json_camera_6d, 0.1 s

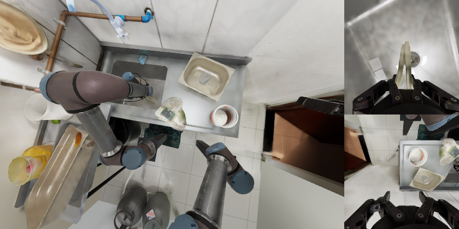R 455 -42 308, 15 -39 91, -98 -16 9, 88. L -280 -206 1015, 18 26 95, 53 -84 13, 48. Camera 773, -7 -11 -99
{"right": {"position": [0.455, -0.042, 0.308], "rotation": [-0.105, 0.909, 0.403, -0.983, -0.155, 0.094], "gripper": 0.088}, "left": {"position": [-0.280, -0.206, 1.015], "rotation": [-0.830, -0.478, 0.287, 0.529, -0.839, 0.131], "gripper": 0.048}}

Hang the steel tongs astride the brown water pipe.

{"right": {"position": [0.455, -0.042, 0.308], "rotation": [-0.105, 0.909, 0.403, -0.983, -0.155, 0.095], "gripper": 0.088}, "left": {"position": [-0.251, -0.239, 0.957], "rotation": [-0.641, -0.709, 0.294, 0.732, -0.680, -0.044], "gripper": 0.008}}
